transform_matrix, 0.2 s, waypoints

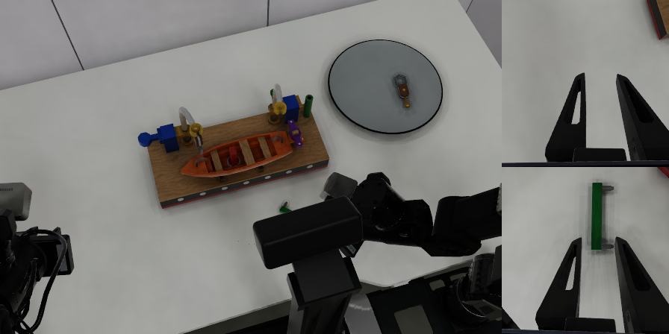R 184 -109 42, 50 53 -68, 71 -70 -2, 28. L 224 303 185, 69 -17 -71, -23 -97 0, 29. Camera -105 101 902, 43 -13 -89, -28 -96 0
right matrix: 0.491 0.713 0.500 0.184 0.475 -0.701 0.532 -0.109 0.730 -0.024 -0.683 0.042; gripper: 0.028
left matrix: 0.689 -0.235 0.686 0.224 -0.166 -0.972 -0.166 0.303 0.705 0.000 -0.709 0.185; gripper: 0.029

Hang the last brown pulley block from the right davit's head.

right matrix: 0.544 0.637 0.546 0.207 0.423 -0.770 0.478 -0.129 0.725 -0.029 -0.688 0.044; gripper: 0.039
